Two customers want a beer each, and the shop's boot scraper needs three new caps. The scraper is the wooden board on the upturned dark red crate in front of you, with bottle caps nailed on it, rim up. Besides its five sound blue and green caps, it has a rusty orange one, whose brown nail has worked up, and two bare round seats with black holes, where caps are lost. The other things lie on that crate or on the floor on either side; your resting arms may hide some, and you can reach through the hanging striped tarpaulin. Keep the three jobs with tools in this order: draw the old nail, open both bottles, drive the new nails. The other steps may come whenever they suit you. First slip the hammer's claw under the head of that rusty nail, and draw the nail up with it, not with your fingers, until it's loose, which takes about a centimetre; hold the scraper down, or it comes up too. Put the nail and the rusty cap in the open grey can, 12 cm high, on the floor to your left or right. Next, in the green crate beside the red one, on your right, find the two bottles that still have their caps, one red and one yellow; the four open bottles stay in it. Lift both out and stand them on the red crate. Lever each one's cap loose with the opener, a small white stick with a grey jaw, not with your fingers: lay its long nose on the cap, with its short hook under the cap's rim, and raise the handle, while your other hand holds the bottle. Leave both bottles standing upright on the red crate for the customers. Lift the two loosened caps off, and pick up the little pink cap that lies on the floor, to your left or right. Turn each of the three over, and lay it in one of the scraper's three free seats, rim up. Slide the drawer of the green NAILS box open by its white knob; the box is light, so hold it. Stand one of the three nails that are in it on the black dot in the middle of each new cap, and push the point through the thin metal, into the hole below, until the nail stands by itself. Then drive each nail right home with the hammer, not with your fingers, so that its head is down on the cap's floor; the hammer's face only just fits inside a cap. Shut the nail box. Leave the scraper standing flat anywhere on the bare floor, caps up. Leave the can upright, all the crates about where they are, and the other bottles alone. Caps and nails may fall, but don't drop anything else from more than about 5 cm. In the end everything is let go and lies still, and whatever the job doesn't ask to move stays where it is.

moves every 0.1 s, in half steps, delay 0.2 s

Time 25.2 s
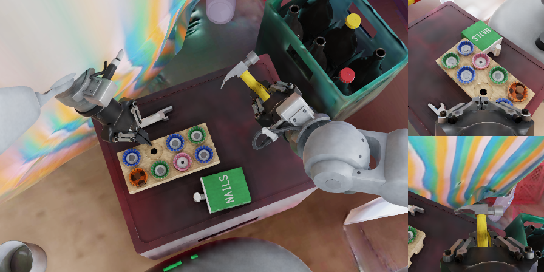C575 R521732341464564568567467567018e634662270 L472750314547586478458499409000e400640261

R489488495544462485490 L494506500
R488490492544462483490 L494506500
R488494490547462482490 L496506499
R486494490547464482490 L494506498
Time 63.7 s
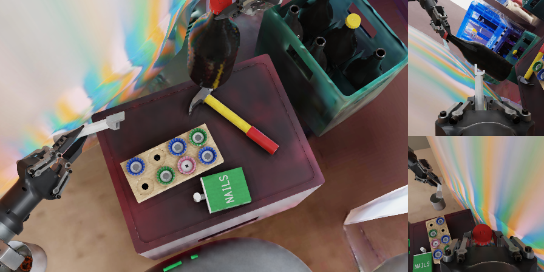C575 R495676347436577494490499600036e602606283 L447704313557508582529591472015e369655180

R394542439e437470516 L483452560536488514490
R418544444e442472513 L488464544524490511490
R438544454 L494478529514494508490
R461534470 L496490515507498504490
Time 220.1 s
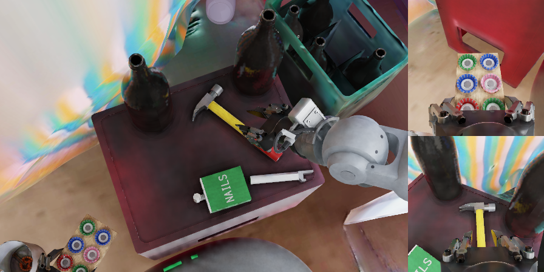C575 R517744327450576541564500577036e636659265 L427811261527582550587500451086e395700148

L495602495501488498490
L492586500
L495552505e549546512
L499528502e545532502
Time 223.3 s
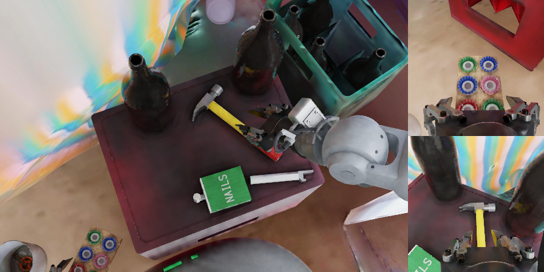C575 R517744327450576541564500577036e636659265 L424831255524582551591500459096e420718143

L488450476
L496482493
hold
hold
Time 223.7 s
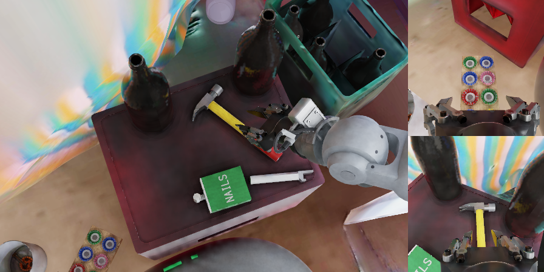C575 R517744327450576541564500577036e636659265 L422821249524582552591500459096e420711134

hold
hold
hold
hold
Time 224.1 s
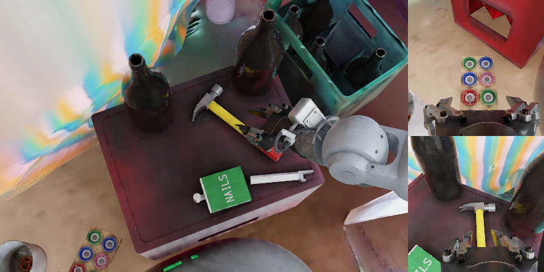C575 R517744327450576541564500577036e636659265 L422821249524582552591500459096e421711134

hold
hold
hold
hold
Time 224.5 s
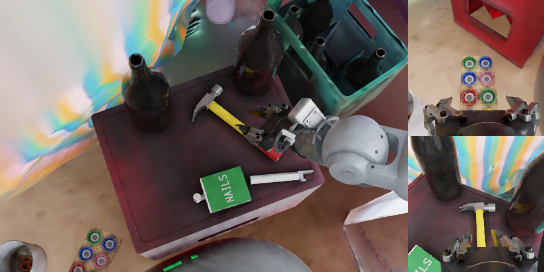C575 R517744327450576541564500577036e636659265 L422821249524582552591500459096e421711134

hold
hold
hold
hold
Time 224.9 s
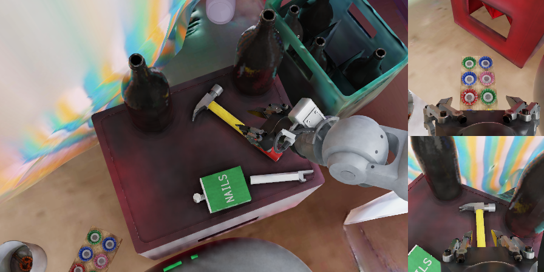C575 R517744327450576541564500577036e636659265 L422821249524582551591500459096e420711134

done
